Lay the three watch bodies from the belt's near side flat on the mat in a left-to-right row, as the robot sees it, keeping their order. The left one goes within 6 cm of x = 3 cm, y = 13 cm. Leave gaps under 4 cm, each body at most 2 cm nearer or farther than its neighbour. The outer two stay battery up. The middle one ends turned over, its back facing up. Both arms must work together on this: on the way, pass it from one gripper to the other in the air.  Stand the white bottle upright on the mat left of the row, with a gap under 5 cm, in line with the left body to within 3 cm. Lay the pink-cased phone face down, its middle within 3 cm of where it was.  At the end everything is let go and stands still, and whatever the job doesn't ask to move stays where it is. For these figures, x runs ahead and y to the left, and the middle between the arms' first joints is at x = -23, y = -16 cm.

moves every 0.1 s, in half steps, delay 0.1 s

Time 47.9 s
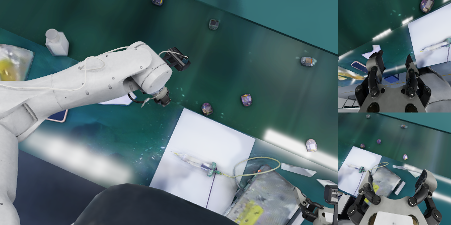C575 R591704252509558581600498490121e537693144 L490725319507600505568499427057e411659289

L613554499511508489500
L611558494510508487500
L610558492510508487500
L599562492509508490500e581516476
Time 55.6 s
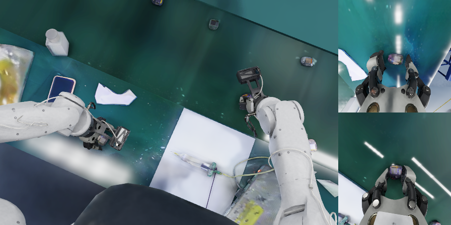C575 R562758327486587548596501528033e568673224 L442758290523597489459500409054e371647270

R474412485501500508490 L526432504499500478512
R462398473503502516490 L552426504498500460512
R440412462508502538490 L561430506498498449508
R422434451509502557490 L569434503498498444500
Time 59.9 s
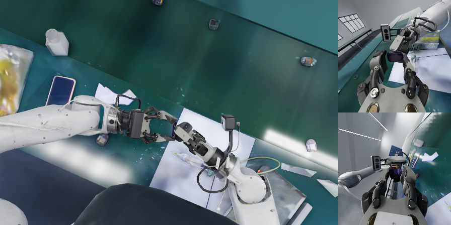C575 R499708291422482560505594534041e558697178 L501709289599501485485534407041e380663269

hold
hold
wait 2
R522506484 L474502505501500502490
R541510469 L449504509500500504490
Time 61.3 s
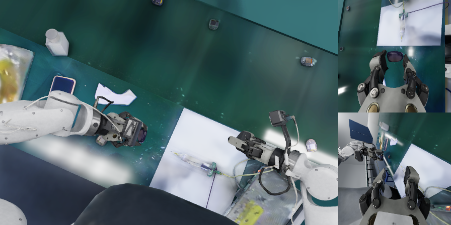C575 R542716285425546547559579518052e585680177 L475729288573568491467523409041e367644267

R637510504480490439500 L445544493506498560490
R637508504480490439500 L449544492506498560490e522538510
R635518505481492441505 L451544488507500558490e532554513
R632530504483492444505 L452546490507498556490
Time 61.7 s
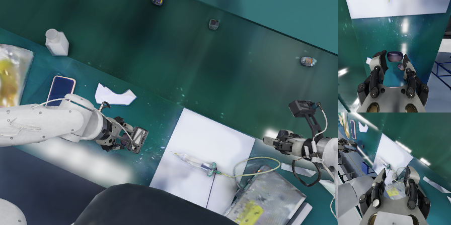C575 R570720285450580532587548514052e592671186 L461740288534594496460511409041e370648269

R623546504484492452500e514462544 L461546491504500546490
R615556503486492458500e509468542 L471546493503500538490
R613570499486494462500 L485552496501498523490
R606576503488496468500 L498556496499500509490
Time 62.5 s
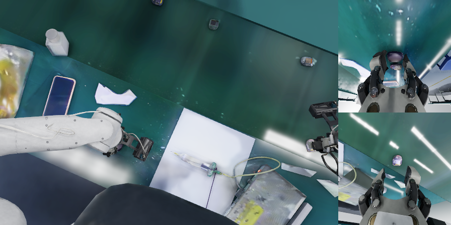C575 R614747285497599514598501518056e591665203 L452758286499600500459500409041e382662272

R496534502 L502500499499500498513
R495514498
hold
hold
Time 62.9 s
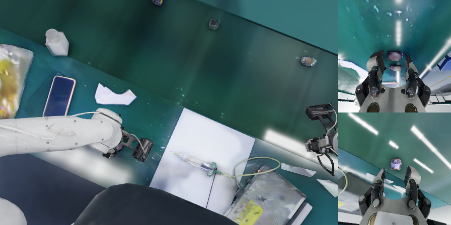C575 R614753285497599514598501517056e588667207 L452759286500600500459500409054e382662272

hold
R502516504
R501528508497502499500
R499530507
R497526508
R499518503
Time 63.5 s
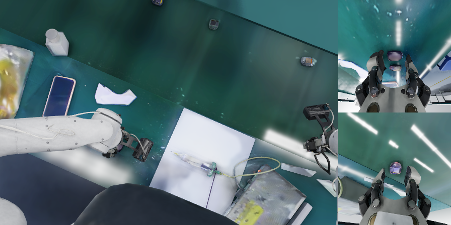C575 R614758286497599513599500517056e586667210 L452759286500600500459500409054e382662272

R501510502
R501504502502500499460
R501500502502500499460
R502500499500500500460
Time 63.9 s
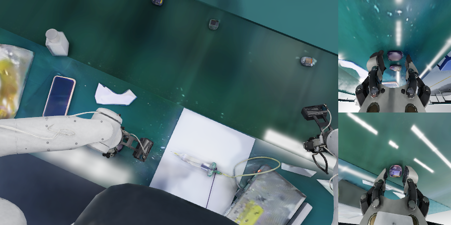C575 R614760287497599513599500517039e584668212 L452759286500600500459500409054e382662272

R501500497500500500468
R502498499500500500468
R502498499500500500468
hold
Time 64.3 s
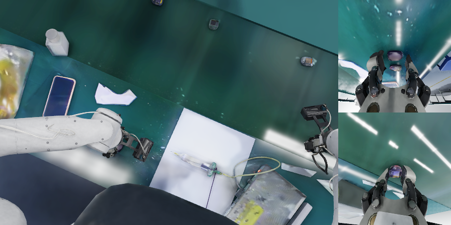C575 R614760287497599514599500517033e585668211 L452759286500600500459500409054e382662272

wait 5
R492474501 L500472500
R483448501 L498446501
R471414504 L477446523506478493540
R463392501 L456458539508454488540
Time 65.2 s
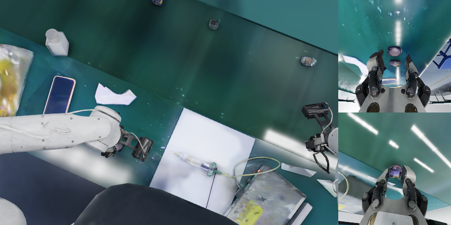C575 R611753286497599513599501516033e588667208 L452752286501600500462500407061e379659272

R435394502503492501490 L434476548508444488533
R415408500502486499490 L432488549508442488514
R389446495502476499490 L427496549508440488505
R374476495502470499490 L430496550508440488500
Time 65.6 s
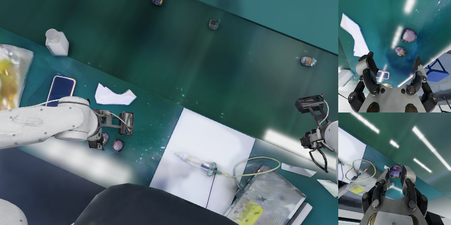C575 R597733286497599513597500523033e593665201 L441747297511599508503508400099e369648267

R363498491498468501490 L427496549506440489500
R360502493498468501490e496498515 L428496550507438486500
R358504493501466502490e494494522 L426496551508438488500
R362500494502466499490 L425496549508440488500
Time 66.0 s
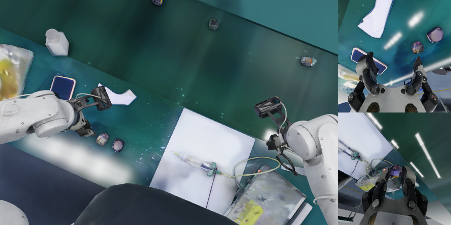C575 R571732285493599512590501543033e591666201 L428746307516597520548510413100e363638263

R361498495500466500490 L427496549508440488500
R354498495501466502490 L425498548506438489500
R357500496501468502490e469500555 L429496548507440486500
R358500493501466502490e465494561 L428496550508440488500
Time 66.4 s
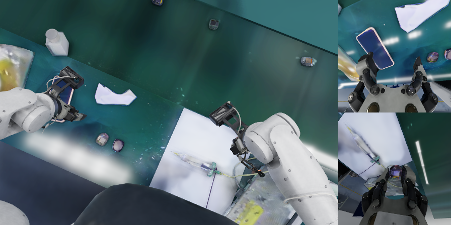C575 R544732284491599510578501562033e587668209 L415745318515594532582506444100e361632261

R361500495502466499490 L431504547506442489500
R359504495500468500490 L438512544506446489500
R355514492500472500490 L460534524504470494500
R358522493500474500490e428498566 L486554504502492499500
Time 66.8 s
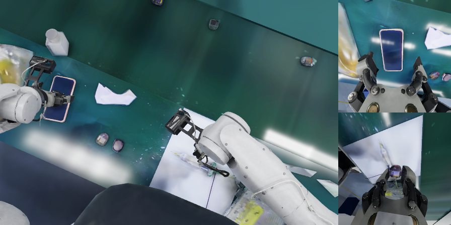C575 R517732282489599508563500578033e577668220 L402746328509591541598500479100e360631260

R360536488499476503490e422496562 L497540493
R369542495502480499490 L497516493e499518492
R371548494500482500490 L497502497e496508491
R364550488498482501490 L498502494
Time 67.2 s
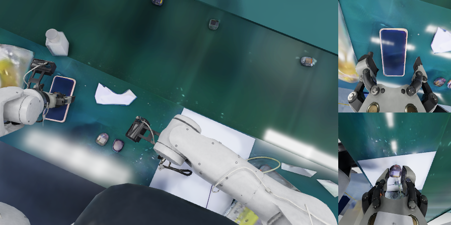C575 R491740282488599507550500586033e561669231 L402752328508590542598500481100e361636260

R380550488500484500490e398502531 L498504494
R389546489501486502490e403498522
R432548494500492500490
R461552495
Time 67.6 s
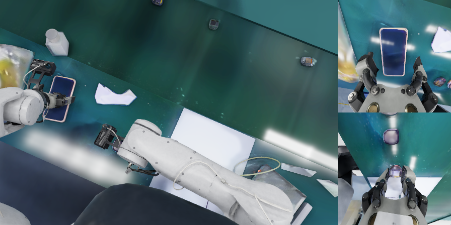C575 R469750280487599506542501591033e543671236 L402752328508591542598500481100e361637260

R487552495
R493544494
R496526495500498500515
R496510495500498500515
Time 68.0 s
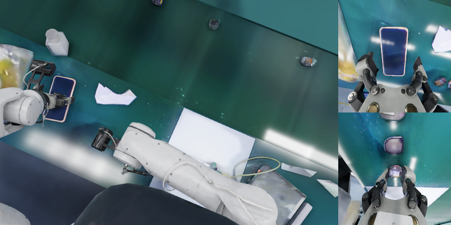C575 R466758280487599505541501591033e537673235 L401752328508591542598500481100e361637260

R495502498500498500513
R495500498
R495500498
R497500497
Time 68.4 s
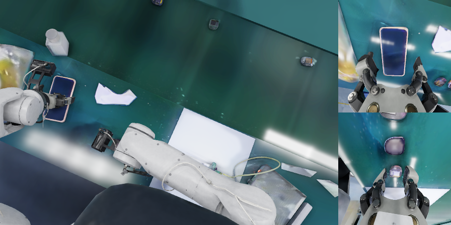C575 R466759280487599505541501591047e536673235 L401752328508591542598500481100e361637260

hold
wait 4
L498512501
L496526502
L496532500
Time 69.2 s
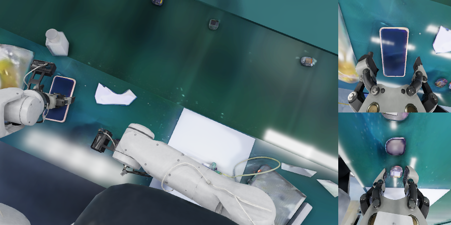C575 R466759280487599505540501592047e536673234 L401754328508590542598500481100e361638260

L496530500
L497522499
L500514500
L502506499500502500460
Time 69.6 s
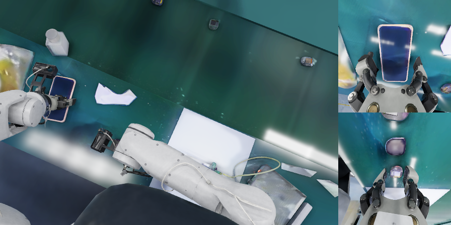C575 R466759280487599505540501592047e536673234 L400759328508591542598500482100e362642260

L500502500500502500460
L500500500498500501460
L502500499497500499460
L502500499499500498460
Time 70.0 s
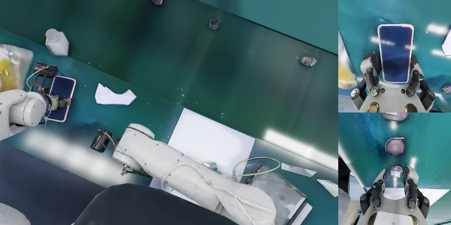C575 R466759280487599505540501592047e536673234 L400759328508591541598500481081e362643260

L502500499500500500460
hold
hold
hold
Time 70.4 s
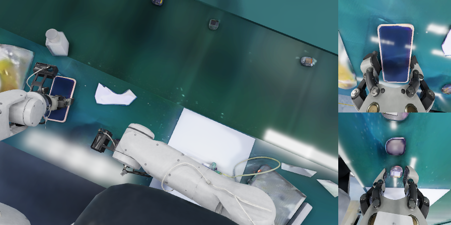C575 R466759280487599505540501592047e537673235 L400759328508591541598500481081e362642260

hold
R500478500 L507476497
R500454500 L513452494
R506438508498514516500 L527426491506514498490
R512434512496528532500 L539412485508526499490
R524446516493536540500 L551434476513542499490
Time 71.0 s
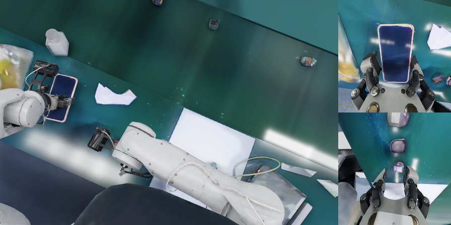C575 R465750279480598504545506589047e542673234 L405749326511590542597500475081e360634260

R526454515491538545500 L559460475515556496490
R526460510491540545500 L556478467514558496490
R526462510490542543500 L553476471514556498490
R523462508491540545500 L555474470514556498490
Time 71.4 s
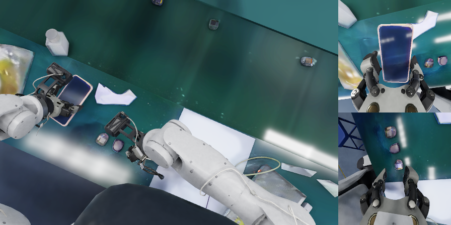C575 R467740281452587508562528573047e558677225 L418740321531585543579502439081e359626259

R524460509491540545500 L555474470514556498490
R525462509488540544500 L555476472516556497490
R525460509490540543500 L558474473515558496490
R525462509490540543500 L559472475515558496490
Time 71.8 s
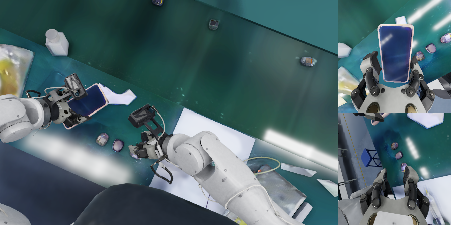C575 R470730283429568520566554552047e566684211 L430735314550580534547508412081e359624259

R525462507491538545500 L559470479517556495490
R525464509491540545500 L561470480517556495490
R525464507490540543500e489532413 L563470479517556495490
R521466504491536541500e481528421 L564470481517556495490
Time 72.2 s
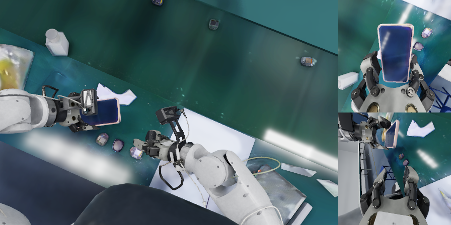C575 R474721285419544538556577531047e569689196 L442730307564575517505518402081e360626259

R519466505491532539500 L561470480517556495490
R517478504493524529500 L558470484517552493490
R512486503497518519500 L556472484515548494490
R507494501499508509500 L543478493511534495490
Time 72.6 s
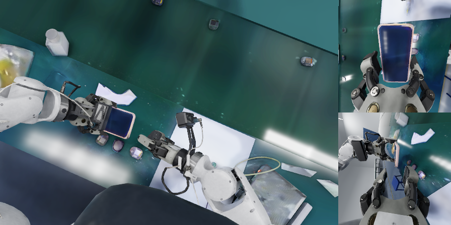C575 R477715286419527552541590517047e566694184 L454725300569573497467528410081e361633261

R504496500 L532482499509522496490e507534501
R506498504 L514490503506512498490e503522497
R505500502 L508494503
R505500502
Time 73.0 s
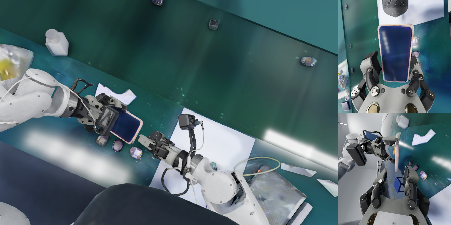C575 R477715286419525554539591516047e565694182 L459722299569572490454533417081e362639261

R505500502
R505500502
hold
hold
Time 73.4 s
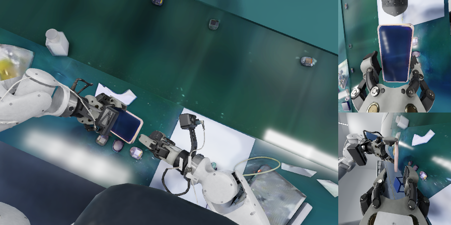C575 R477715286420525554539591516047e565694183 L459722299569572490454533417081e362639261

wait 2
R483506512500500500494
R466512523500500500494
R450512530
R445512534
R452508529
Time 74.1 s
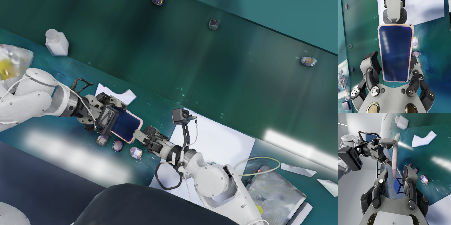C575 R471718291420526554539591515041e561695187 L459722299569572490454533417081e362639261

R458506524
R475502513500500500460
R488498503500500500460
R496498500500500500473
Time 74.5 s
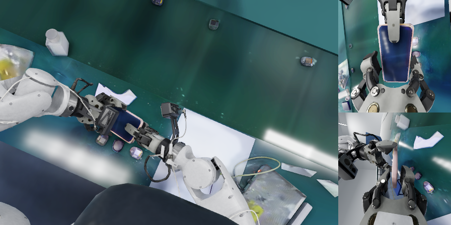C575 R465719295420525554539591515020e556696192 L459722299569572490454533417081e362639261

R496498500500500500489
R496498500500500500489
R497498499500500500489
hold
hold
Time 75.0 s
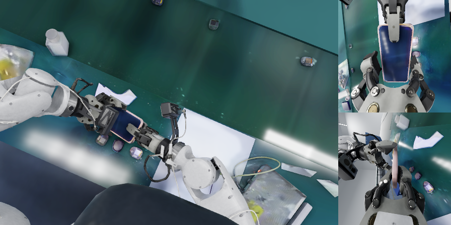C575 R465719295420526554539591515012e556696192 L459722299569572490454533417081e362639261

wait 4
L500500500500500500531
L500500500500500500531
L499500498500500500526
L499500498498500501508
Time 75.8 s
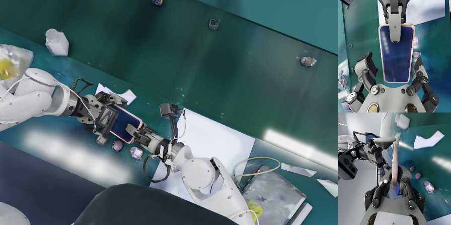C575 R465719294420526554539591515012e555696192 L459722300569571491454533417107e362639261

hold
hold
hold
R501500502514496492490 L497496499
R501500502525492483490 L495490498
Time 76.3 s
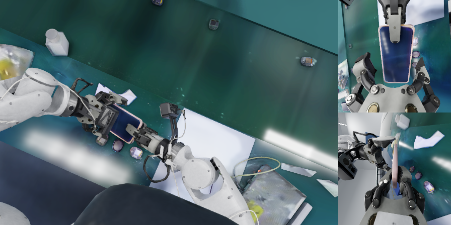C575 R465719294420525554540590517012e556696192 L459722299569571490454533417111e362639261

R502504499545486468490 L493488499
R502504499562480456490 L495490498
R502502499571474448490 L497494497
R504502498578474445490
